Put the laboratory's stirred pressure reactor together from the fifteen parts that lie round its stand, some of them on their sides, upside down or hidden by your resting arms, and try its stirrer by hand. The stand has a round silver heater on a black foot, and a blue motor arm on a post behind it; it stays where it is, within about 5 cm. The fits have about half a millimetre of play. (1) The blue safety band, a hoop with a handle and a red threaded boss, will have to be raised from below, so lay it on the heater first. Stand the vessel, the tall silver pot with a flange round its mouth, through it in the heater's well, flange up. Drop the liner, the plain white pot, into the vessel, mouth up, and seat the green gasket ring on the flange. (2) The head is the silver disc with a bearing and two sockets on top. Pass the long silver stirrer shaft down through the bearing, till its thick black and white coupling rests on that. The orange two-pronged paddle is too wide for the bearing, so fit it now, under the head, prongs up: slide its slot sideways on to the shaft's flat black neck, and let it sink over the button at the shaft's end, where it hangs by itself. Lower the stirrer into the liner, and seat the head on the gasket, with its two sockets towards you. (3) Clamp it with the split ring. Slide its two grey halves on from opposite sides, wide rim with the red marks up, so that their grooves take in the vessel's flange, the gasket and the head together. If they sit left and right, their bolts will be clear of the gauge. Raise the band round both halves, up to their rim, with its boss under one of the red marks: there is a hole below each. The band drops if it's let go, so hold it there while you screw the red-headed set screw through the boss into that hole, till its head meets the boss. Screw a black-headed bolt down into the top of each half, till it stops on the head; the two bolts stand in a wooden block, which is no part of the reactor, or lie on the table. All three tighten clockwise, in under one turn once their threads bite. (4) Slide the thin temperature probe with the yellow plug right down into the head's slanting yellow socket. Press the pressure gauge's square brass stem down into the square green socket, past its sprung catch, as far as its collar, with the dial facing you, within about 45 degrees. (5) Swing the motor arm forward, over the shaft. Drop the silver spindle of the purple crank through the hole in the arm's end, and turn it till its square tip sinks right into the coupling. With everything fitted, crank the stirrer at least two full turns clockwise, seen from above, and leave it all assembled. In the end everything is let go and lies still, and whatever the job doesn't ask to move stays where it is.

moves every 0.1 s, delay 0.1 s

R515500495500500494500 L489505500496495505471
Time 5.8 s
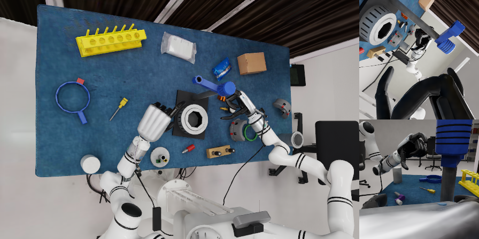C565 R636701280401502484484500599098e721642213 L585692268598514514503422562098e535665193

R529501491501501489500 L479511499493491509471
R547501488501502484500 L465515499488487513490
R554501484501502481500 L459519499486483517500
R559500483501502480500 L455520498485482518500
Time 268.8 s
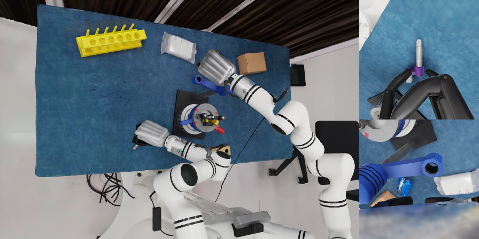C565 R611678306535593510418525552018e674623229 L567730247518598494428517567024e567647222

L504515498
L503509499
L502507499
L502507499e507498501
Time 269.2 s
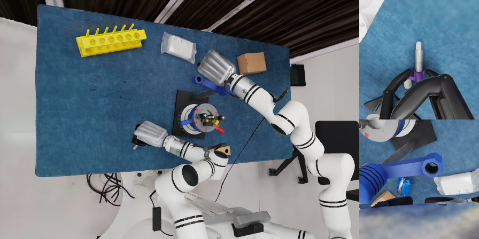C565 R611678306535593510418525552018e674623229 L568734246518598494428518567025e569649221

L502508499e508498501
L502507499
L502506499
L502507498
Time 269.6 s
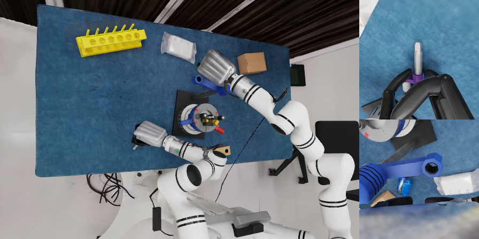C565 R611678306535593510418525552018e674623229 L568737246518598494428518567025e570649221

L502507499
L501504499
hold
hold
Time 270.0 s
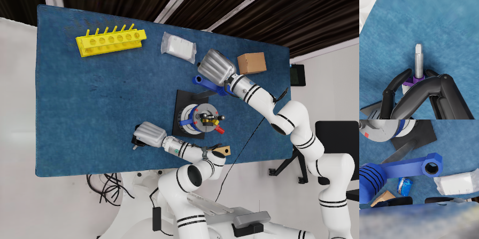C565 R611678306535593510418525552018e674623229 L569738246518598494428518567025e571650221

hold
hold
L500500500500499500472
L500500500500499500472
L501500500500500500491
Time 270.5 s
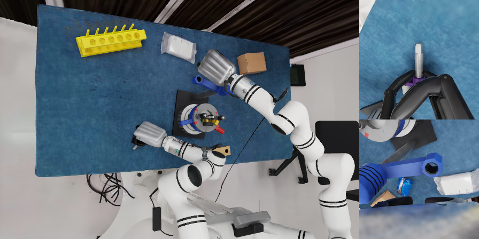C565 R611678306535593510418525552018e674623229 L569738246518598494428518567012e571650221

L501500499500500500491
L501500500500500500491
L500492500
L500484500
L499476502
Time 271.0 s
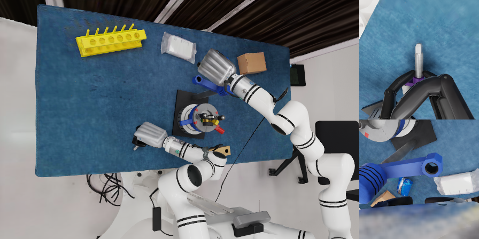C565 R611678306535593510418525552018e674623229 L569736245518598493428518567012e570649221

L499471502
L499481502
L499493502
hold
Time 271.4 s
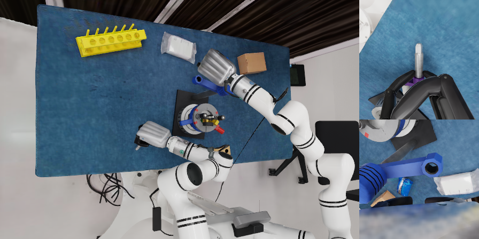C565 R611678306535593510418525552018e674624229 L569728246518598494428518567012e567644223

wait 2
R499509500 L502488503501503494491
R499518500 L504476505502507489491
R499523496 L502461509504510483491
R498522494 L503453512505513479491
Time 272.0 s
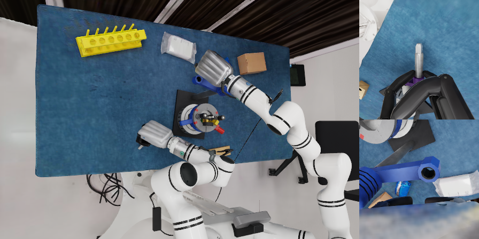C565 R610683305534593510418524552018e674626228 L572720247533594493438527574012e556636223

R492513488 L503447515507514477491
R489506484 L504445514507514476491
R489502482 L503445514507514476492
R491502480 L503445513506514475492
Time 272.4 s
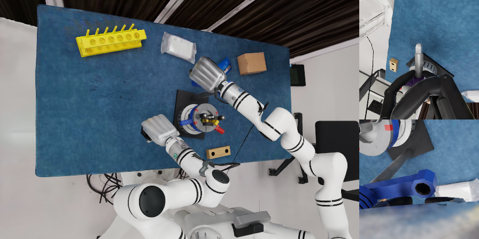C565 R607687300534594510418524552018e674628228 L575699252561579490468536588012e530619211

R493502479 L503450513506513475492
R495501479 L504453513506513475492
R498501479 L504466512505512476492e478480447
R500501479 L505475513505511476492e488488464
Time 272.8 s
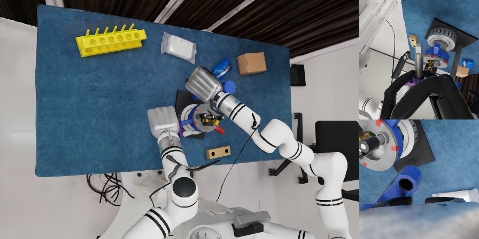C565 R604687291534594510418524552018e676629228 L577681257580556479501534594012e513608188

R503501479 L504485510504509480492
R505501479 L505488510503506481492
R508501480 L505490509502506482492
R509501481 L508488510501505480492
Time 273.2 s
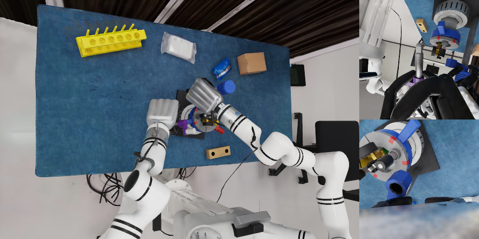C565 R606687283534593510418524552018e679629229 L578676260586540469523524594012e510614181

R510501483 L510487509501508477492
R510501484 L510488508501511476492
R509502487e510507499 L511488507500511476492
R507502489e508507499 L512488507502511478492
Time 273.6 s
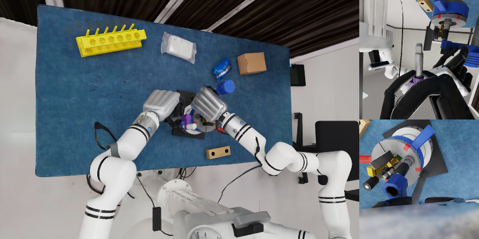C565 R610686278535593511418524552018e683631229 L581672264589516457542511590012e512637183

R504503491 L510489506502509482492
R502503493 L508491504501507486492
R500502495 L505494502500505491492
R500502496 L504497501500503494492
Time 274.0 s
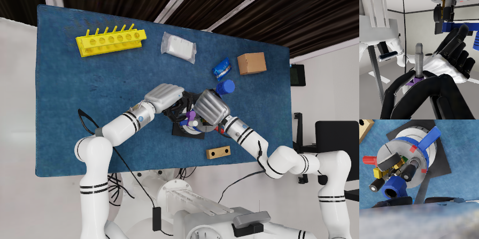C565 R611686277535593511418524552018e685632228 L583669266585501448552499585012e519647190

R499503496 L502499501500501497492
R499503496
R499502497
R500502497
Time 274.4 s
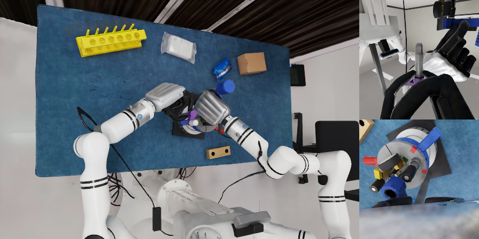C565 R611687276535593511418524552018e685632228 L584669266585499447553498585012e520648192

R500502498
R500502499
hold
R501499502
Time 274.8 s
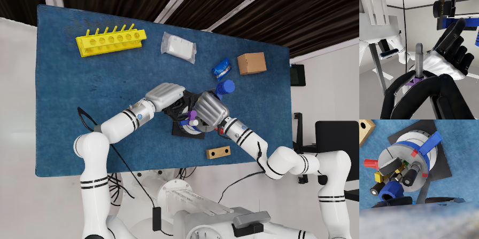C565 R611687275534593510418525551018e685632228 L584668266585498447553498585012e520648192

R501499501
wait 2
R503499499
R505499497
R506500496
R505500497
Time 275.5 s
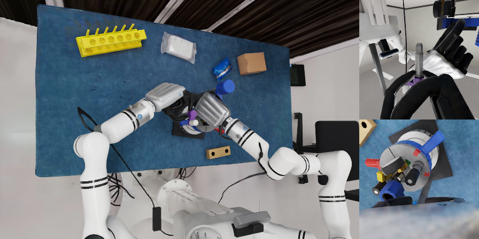C565 R612687275534593510418525552018e686632228 L584668266585498447553498585012e520648192

R505500497
R506500497
R507500496
R505500497
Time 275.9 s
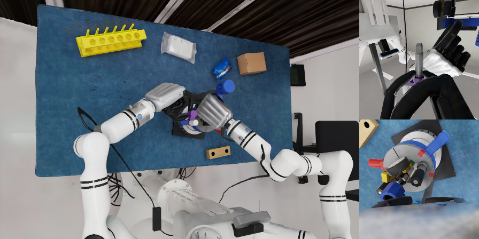C565 R614687273534593510418525552018e688632228 L584668266585498447553498585012e520648192

R505500497
R507501497
R510502497
R500500500500500500500
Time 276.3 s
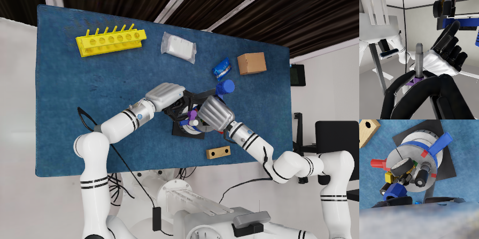C565 R615686272533594512417523551018e690633228 L584668266585498447553498585012e520648192

R500500500
hold
hold
hold
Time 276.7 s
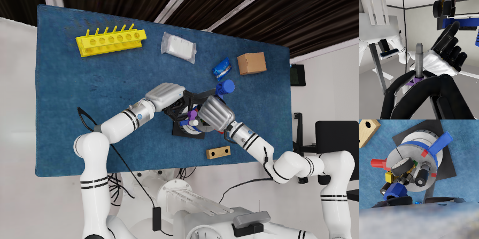C565 R615686272533594511417523551018e690632228 L584668266585498447553498585012e520648192

R499494498
R496488498
R497480499500499502500
R500476500500499503500
R518475502499500507500
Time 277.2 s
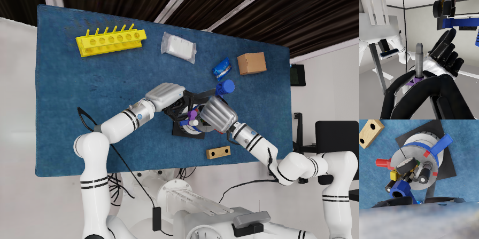C565 R615680271532594510417523550018e694629227 L584668266585498447553498585012e520648192

R534476504498499511500
R548477507497500513500 L514497501502501503492
R551478506496500515500 L529494502504502505492
R547480506496500514500 L544494501504502505492
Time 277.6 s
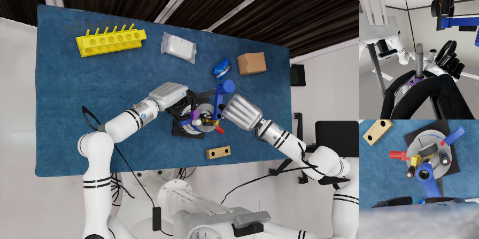C565 R631672272516599505413512547018e713628221 L590667267584502446554497584012e520647193

R543482506497501512500 L551497502502500504492
R533484506498501510500e531503472 L555500500500500502492
R528488505498501508500e521506478 L555502500499499499492e513510511
R516492503498501506500 L546505499498498499492e514512510
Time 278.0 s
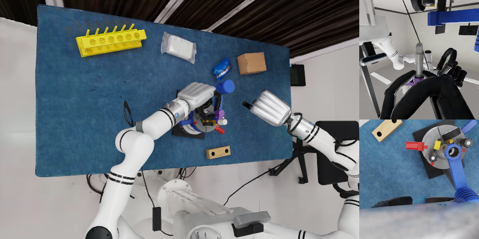C565 R645666274504600501411503546018e729628211 L611666268585502447553499585012e523648196

R510494503499502504500 L539507499499499499492
R503496502 L522510500
R502497502 L511512499
R500498502 L503510501
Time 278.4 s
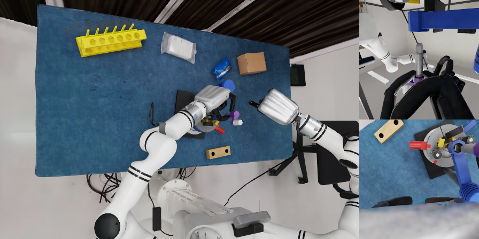C565 R647665274501600500412501547018e731629208 L622669268585501447553499585012e527651199

R500498502 L500508500
R500498502 L499504500
R500498502 L499502500
hold
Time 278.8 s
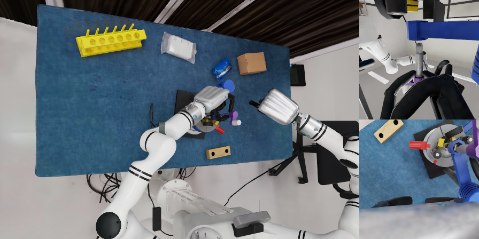C565 R648665275500600500412500547018e731629208 L622670268585501447553499585012e527653198

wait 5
L499500500498500500492
L498500499497500501492
L499502499
L500504499
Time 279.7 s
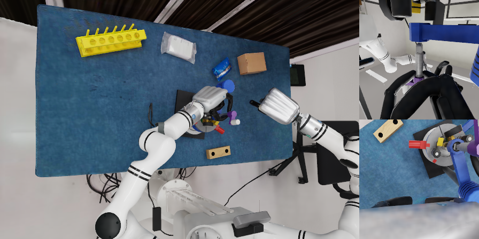C565 R648665275500600500412500547018e731629208 L621671268585500448552502585012e527652199

L501505500
L501505500
L501506500
L501506499
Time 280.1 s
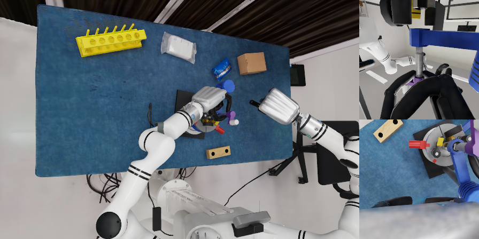C565 R648665275500600500412500547018e731629208 L621673268585501447553502585012e528653198

L500506499
L500506500
L500505500
L500504500
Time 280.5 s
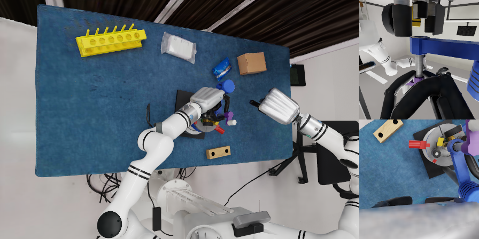C565 R648665275500600500412500547018e731629208 L621676268585501447553502585012e529655198

L500505500
L500505500
L500505500
L500505500
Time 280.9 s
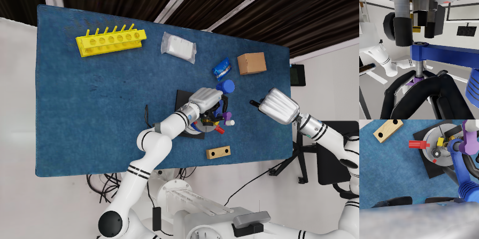C565 R648665275500600500412500547018e731629208 L621679268585501447553502585012e530656197

L501505500
L501504500
L500504500
L500505500
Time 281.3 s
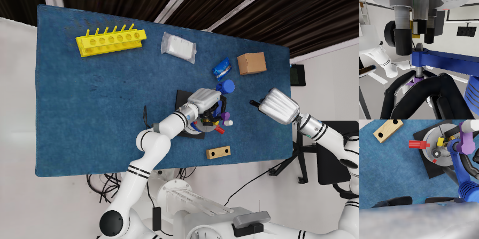C565 R648665275500600500412500547018e731629208 L621681268585501447553502585011e531658197

L500502500
hold
hold
hold
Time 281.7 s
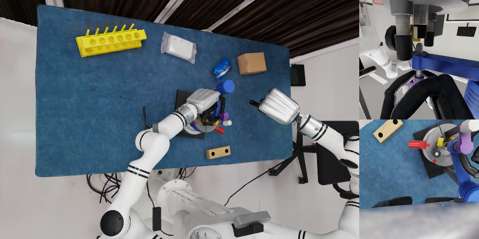C565 R648665275500600500412500547018e731629208 L621682268585501447553502585011e531658197

R488500494500496500513 L500499500500500499526
R475500488500493500513 L500499500500500500526
R462501480499490500508 L495500503500500500517
R458501477500488500500 L489501507500500500506
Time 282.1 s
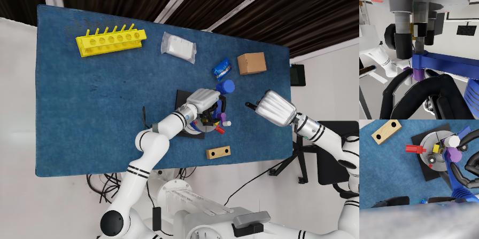C565 R640664271500600500409500540028e728629211 L620682268585501447553502585026e531658197

R460501478500489500500 L482499510
R463502480500490500500 L479498509
R470502483500491500500 L468496506
R476502485499493500500 L460494502
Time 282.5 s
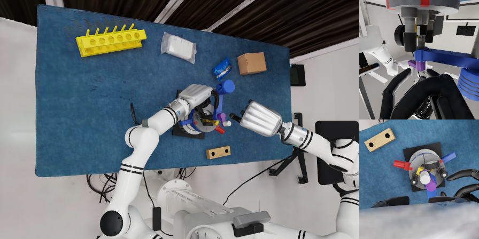C565 R625664263500600501404500527028e722629216 L611681271585500447553502585027e530657197

R484501490499495500500 L453492499
R490501494499497500500 L450492496
R496502497 L454493496e492495495
R498502498 L460494496e495496498
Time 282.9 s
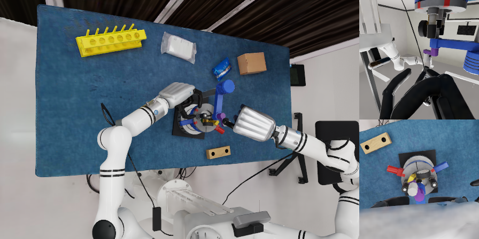C565 R621664261500600501403499523028e720629218 L592678270585500448552502585027e526654195

R499502498 L470496496
R500502498 L475497497
R500502498 L484497498
R500502498 L491497499
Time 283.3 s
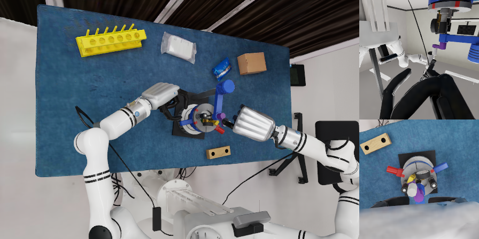C565 R621664261500600500403499523028e720629218 L582677268585500448552502585027e525652195

L496498500
hold
hold
hold
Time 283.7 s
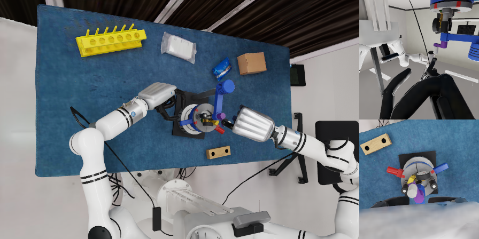C565 R621665260500600500403500523028e720629218 L581677268585499448552502585027e524651195

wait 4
R504505500
R508510500
R507513500
R504512500
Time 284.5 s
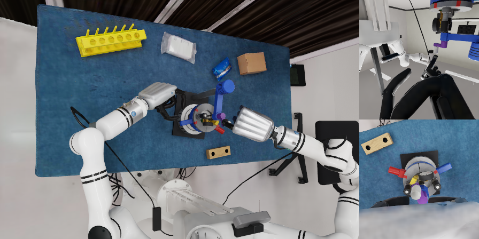C565 R623668260500600500403500523028e721631216 L581677268585500447553502585027e524651195

R503510500
R502508500
R500507500
R499507500
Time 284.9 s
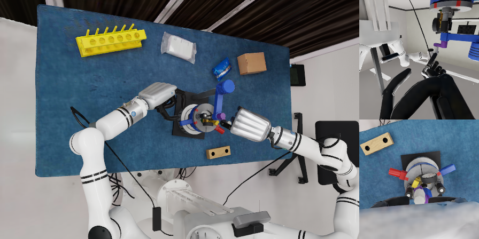C565 R624672260500600500403500523028e722634215 L581677268585500447553502585027e524651195

R500507501
R500507501
R500505501
R500502501
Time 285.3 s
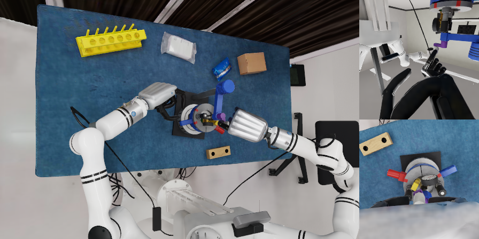C565 R624675260500600500403500522028e722636215 L581677268585500447553502585027e524651195

hold
hold
hold
R500499501501500500469
R500500501500500500469
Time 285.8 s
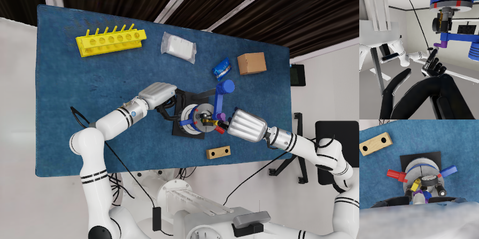C565 R624675260500600500403500523016e722636215 L581677268585500447553502585027e524651195

R500500500500500500489
R500500500500500500489
R500500500500500500489
R497500500
R495500499
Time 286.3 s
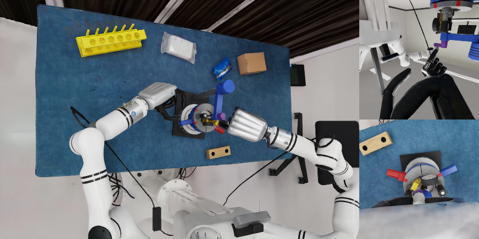C565 R624675260500600500403500523016e721636215 L581677268585500447553502585027e524651195

R491500500
R488500501
R486500505
R486500508
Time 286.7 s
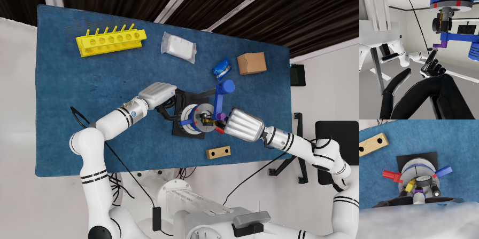C565 R620675261500600500403500523016e718636217 L581677268585500447553502585027e524651195

R489500511
R491500514
R495500516
R498500516
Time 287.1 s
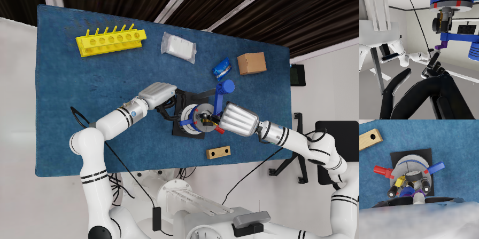C565 R616675266500600500402500522016e714636220 L581677268585500447553502585027e524651195

R503500516
R506500516
R509500513
R512500511
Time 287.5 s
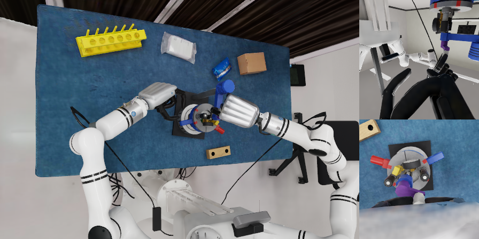C565 R617675272500600500402500522016e713635220 L581677268585500447553502585027e524651195

R515500508
R517500506
R517500501
R517500497
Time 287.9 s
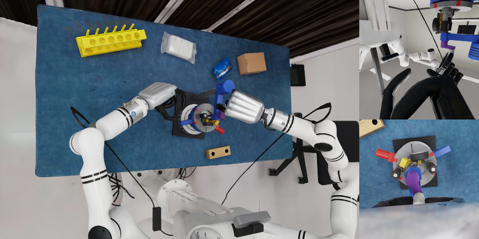C565 R623675274500600500403500522016e716636219 L581677268585500447553502585028e524651195

R516500493
R514500490
R511500487
R508500486
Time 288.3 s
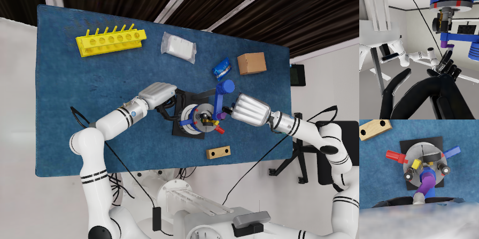C565 R629675271500600500403500523016e721637215 L581677268585500447553502585028e524651195

R504500485
R501500484
R496500485
R493500486
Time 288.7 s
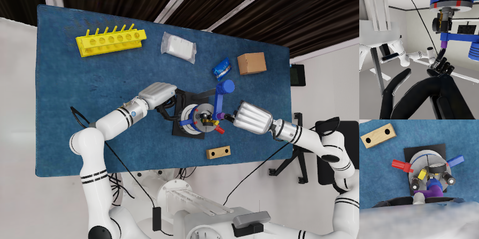C565 R629675264499600499403500523016e724636213 L581677268585500447553502585028e524651195

R490500488
R488500490
R485500494
R483500496
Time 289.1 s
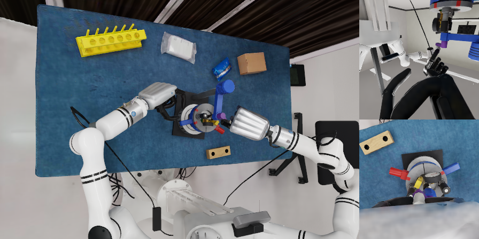C565 R625675261500600499403500523016e722636214 L581677268585500447553502585028e524651195

R483500501
R484500504
R487500508
R488500511
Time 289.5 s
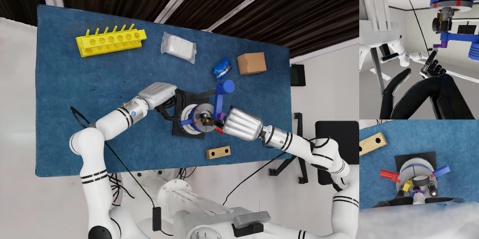C565 R618675262500600500403500523016e717636218 L581677268585500447553502585028e524651195

R491500514
R494500515
R499500516
R502500517
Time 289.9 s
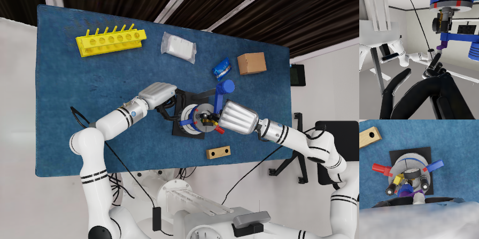C565 R616675267500600500402500522016e714635220 L581677268585500447553502585028e524651195

R506500515
R509500514
R512500511
R515500509
